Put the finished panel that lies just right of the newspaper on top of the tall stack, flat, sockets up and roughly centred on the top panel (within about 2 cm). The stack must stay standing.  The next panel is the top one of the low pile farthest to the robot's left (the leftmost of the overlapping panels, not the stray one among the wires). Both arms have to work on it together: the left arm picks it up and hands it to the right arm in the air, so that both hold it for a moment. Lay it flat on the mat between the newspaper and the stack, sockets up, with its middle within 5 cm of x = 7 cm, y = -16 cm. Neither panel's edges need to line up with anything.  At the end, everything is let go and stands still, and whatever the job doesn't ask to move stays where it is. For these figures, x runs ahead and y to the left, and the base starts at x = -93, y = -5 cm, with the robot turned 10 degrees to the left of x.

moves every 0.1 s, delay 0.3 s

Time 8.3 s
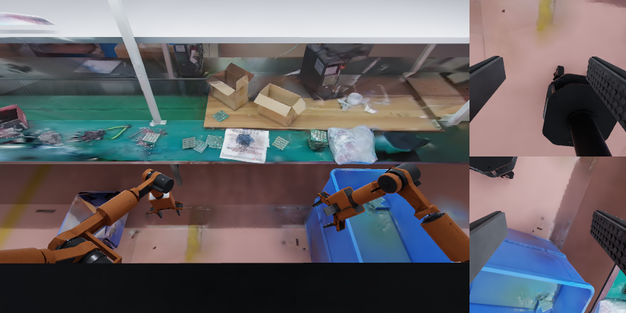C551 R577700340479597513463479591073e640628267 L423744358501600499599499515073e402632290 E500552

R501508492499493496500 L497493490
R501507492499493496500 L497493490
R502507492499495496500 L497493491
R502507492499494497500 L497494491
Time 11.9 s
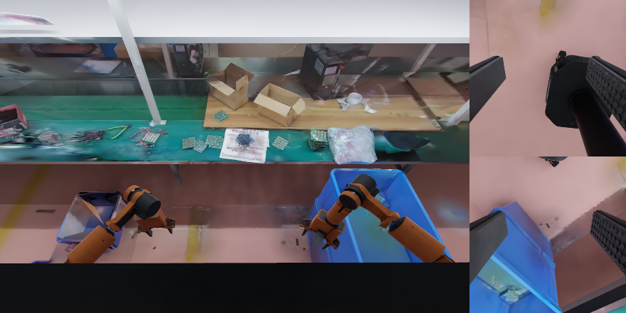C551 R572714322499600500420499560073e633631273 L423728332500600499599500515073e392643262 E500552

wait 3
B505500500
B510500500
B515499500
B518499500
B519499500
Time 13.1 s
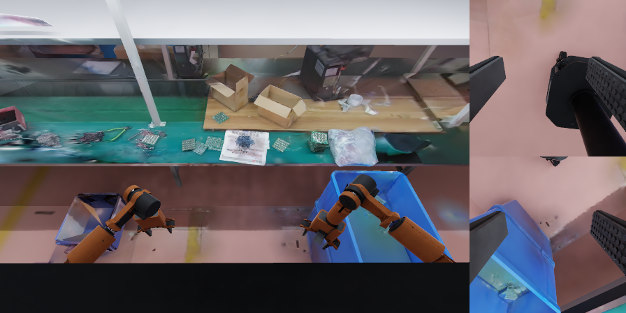C553 R573718316499600499420500560073e632634267 L422731329500600499599500514073e392646259 E500552

B519498500
B519498500
B519499500
B520499500
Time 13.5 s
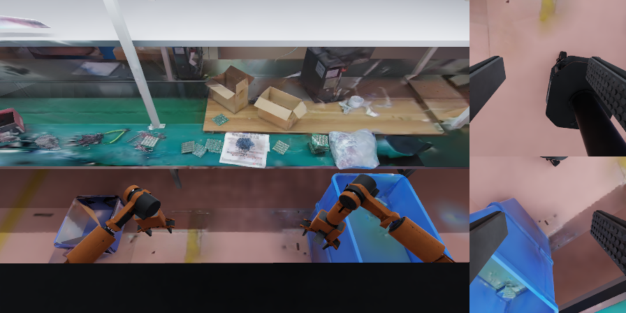C552 R577716320499600499419500559073e637633272 L426730330500600499599500516073e397645259 E500552

B520499500
B520498500
B520498500
B519498500
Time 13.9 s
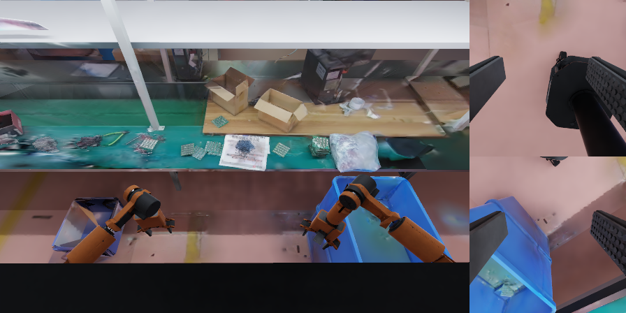C552 R575718317499600499420500560073e635634268 L425731329500600499599500515073e395647258 E500552

B519498500
B519498500
B519498500
B519499500
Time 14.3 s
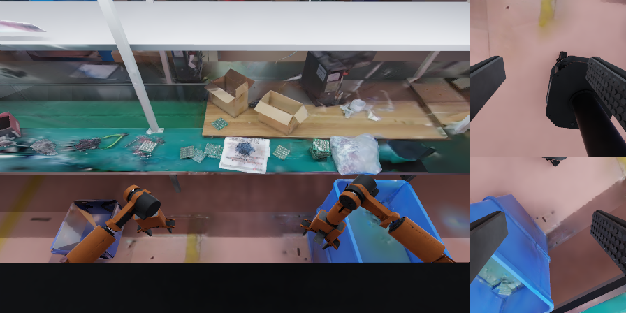C552 R577718321499600499420500560073e636634272 L426731334500600499599500514073e396647264 E500552

B520499500
B520499500
B520498500
B519498500
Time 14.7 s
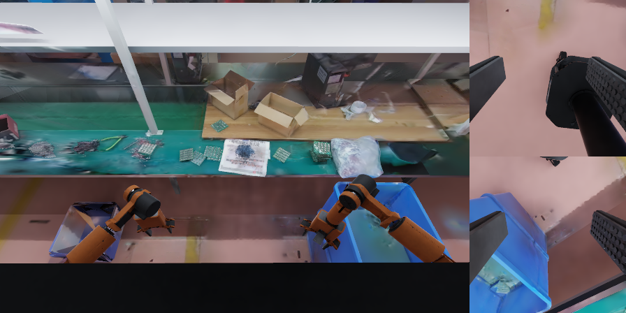C552 R579717319499600499420500560073e639633271 L429730331500600499599500515073e398645261 E500552

B519498500
B519498500
B519499500
B519499500
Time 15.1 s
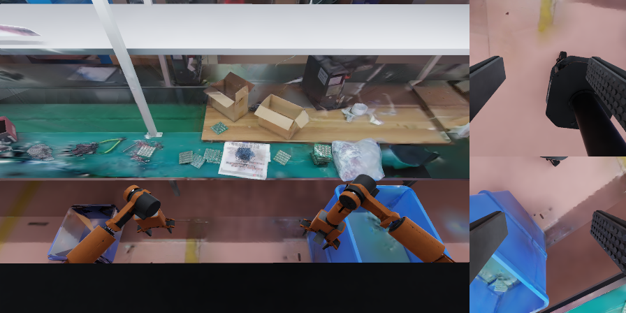C552 R579715319499600499420500560073e639631271 L428728330500600499599500515073e398643260 E500552

B519499500
B519498500
B520498500
B520498500
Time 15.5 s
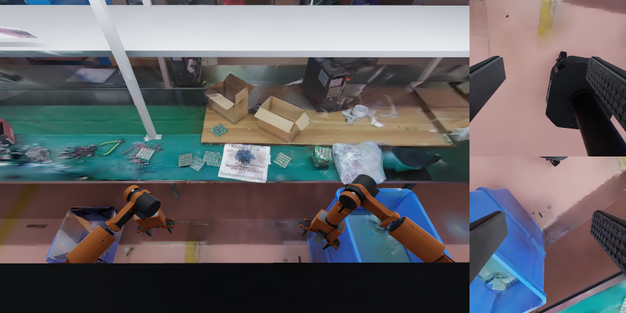C552 R575718318499600499420500560073e635635270 L425731330500600499599500515073e395647260 E500552

B520498500
B519498500
B519498500
B519499500
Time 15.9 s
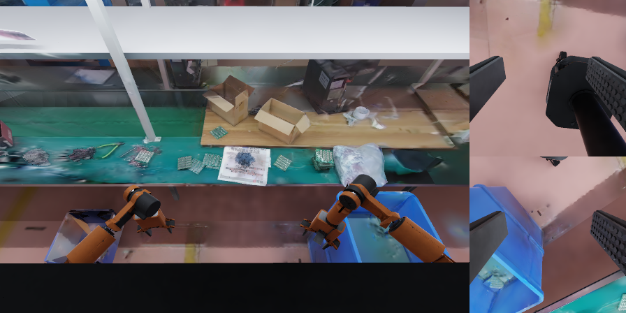C553 R574718315499600499421500562073e633634265 L424731329500600499599500513073e392647259 E500552

B519499500
B520499500
B520498500
B520498500
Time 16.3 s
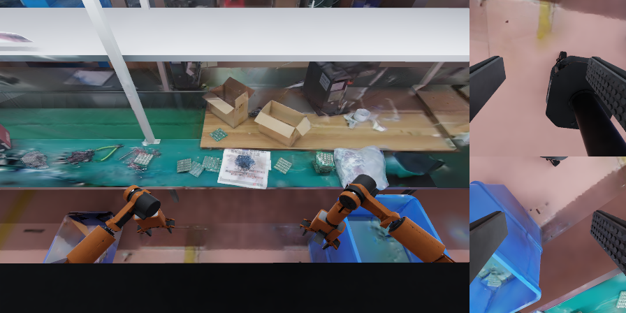C552 R576716318499600499420500560073e636633269 L425729329500600499599500515073e395645258 E500552

B519498500
B519498500
B519499500
B519499500
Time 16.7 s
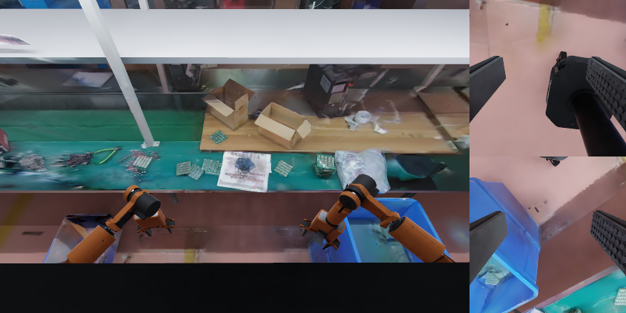C552 R577716319499600499420500559073e637632271 L426729330500600499599500516073e396644259 E500552

B519499500
B520498500
B520498500
B520498500
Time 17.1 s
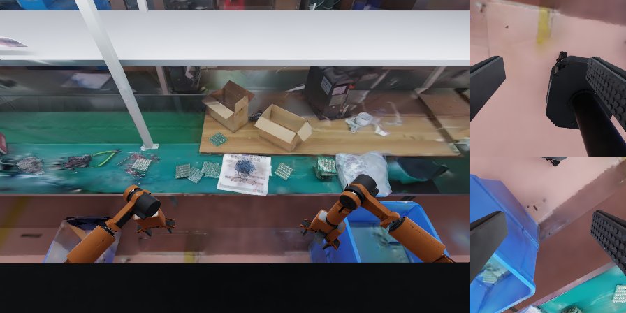C552 R577716316499600499420500560073e637633267 L427729328500600499599500515073e396645258 E500552

B519498500
B519498500
B519498500
B519499500
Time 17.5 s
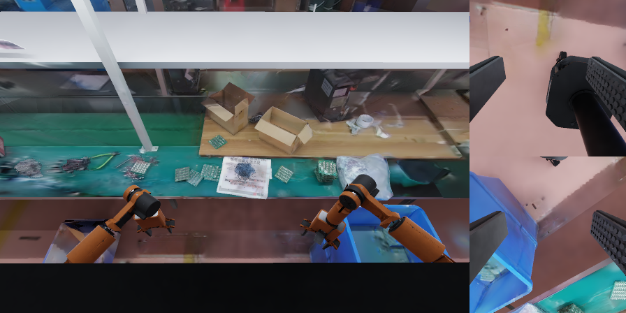C552 R577718315499600499420500560073e636635266 L426731328500600499599500514073e395647258 E500552

B519499500
B519499500
B519498500
B520498500
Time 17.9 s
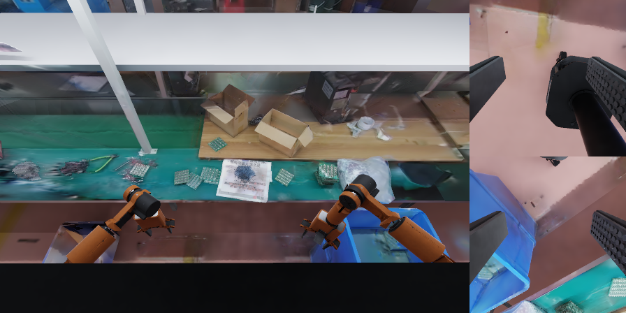C552 R575715318499600499420500560073e636631270 L425728329500600499599500516073e395644258 E500552

B520498500
B520498500
B520499500
B519499500
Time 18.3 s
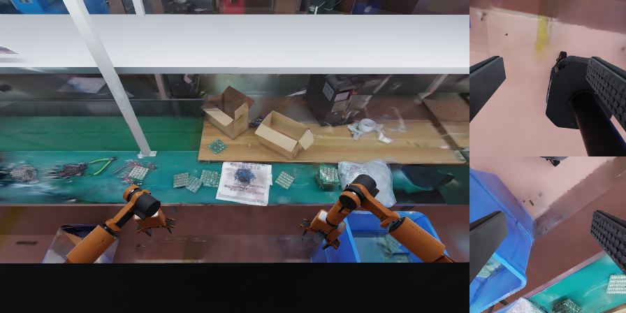C552 R575717318499600499421500561073e635633269 L425730331500600499599500514073e394645261 E500552

B519499500
B519498500
B519498500
B519498500
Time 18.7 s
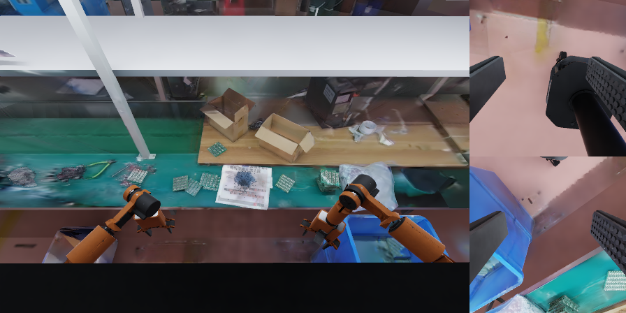C552 R575713317499600499420500561073e635630268 L425726329500600499599500514073e394642259 E500552

B519498500
B519498500
B519499500
B519499500
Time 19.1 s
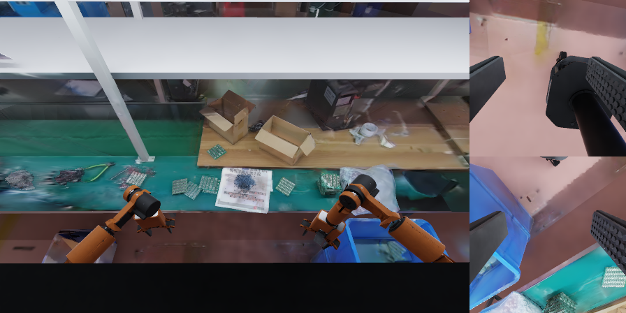C552 R577717318499600499420500560073e636634270 L426731330500600499599500515073e396646260 E500552

B520499500
B520498500
B520498500
B520498500
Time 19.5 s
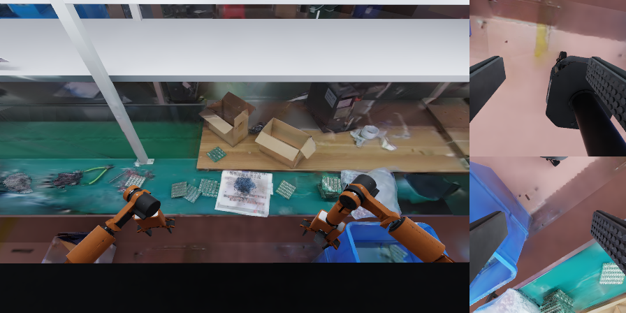C552 R575719317499600499420500560073e635635269 L425732329500600499599500515073e394647259 E500552

B519498500
B519499500
B519499500
B519499500
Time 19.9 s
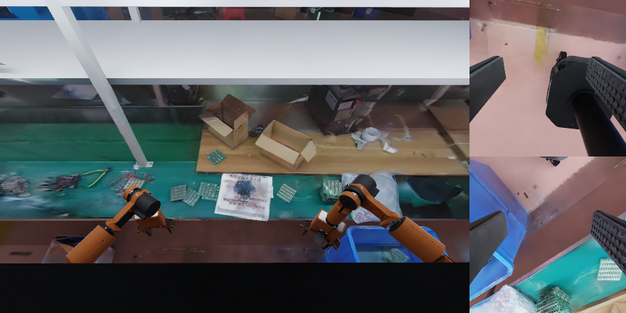C552 R577718315499600499421500561073e636635266 L426732328500600499599500514073e395647258 E500552

B519498500
B519498500
B519498500
B520498500
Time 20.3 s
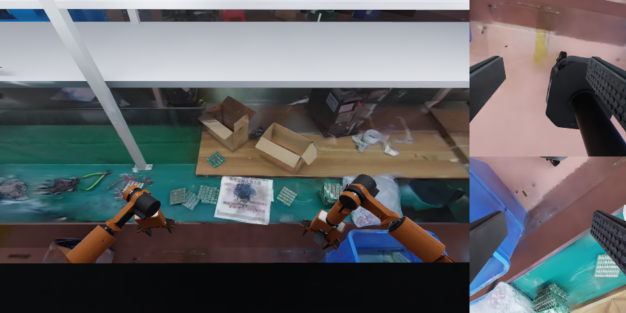C552 R573718317499600499420500560073e633634269 L423731328500600499599500515073e393646258 E500552

B520498500
B520498500
B520499500
B519499500
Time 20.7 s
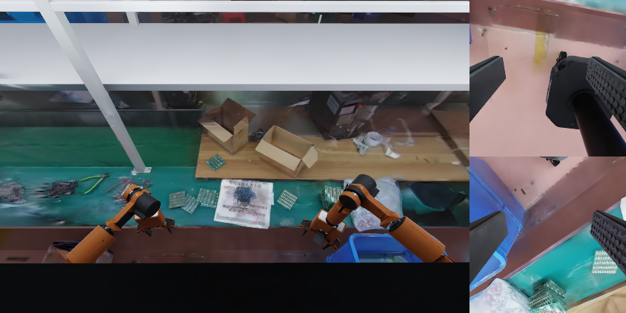C552 R575719319499600499420500560073e635635270 L425732331500600499599500515073e394647261 E500552

B519499500
B519498500
B519498500
B519498500
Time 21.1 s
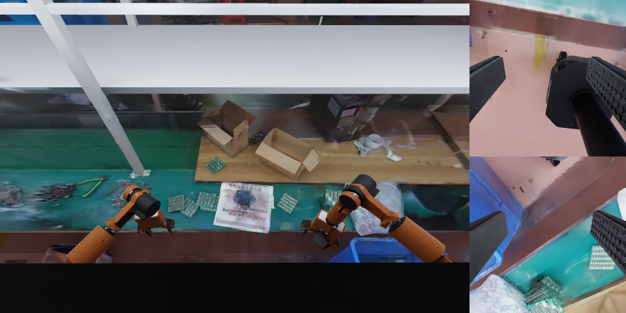C552 R574718318499600499420500560073e633634269 L423731330500600499599500515073e393647260 E500552

B519498500
B520499500
B520499500
B520499500
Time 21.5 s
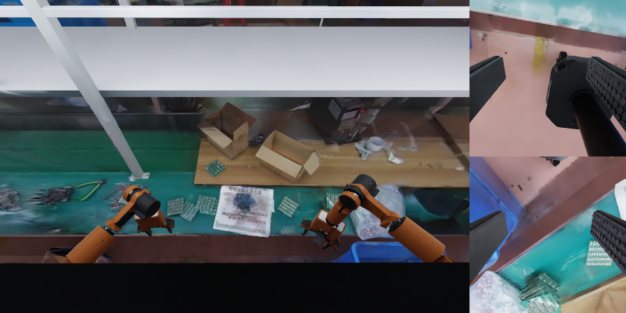C552 R576718319499600499420500560073e635635271 L425732331500600499599500515073e395647261 E500552

B520498500
B519498500
B519498500
B519498500
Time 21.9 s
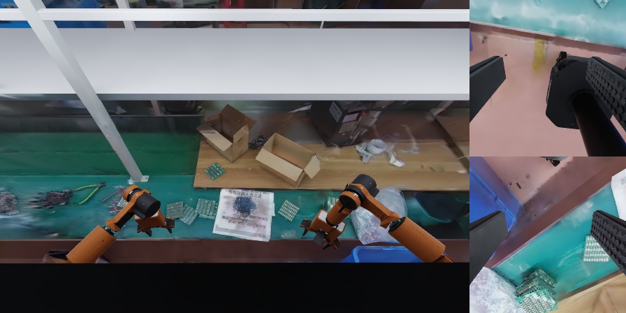C552 R576717317499600499420500560073e636633269 L425730328500600499599500516073e395646258 E500552

B519498500
B519498500
B519499500
B519499500
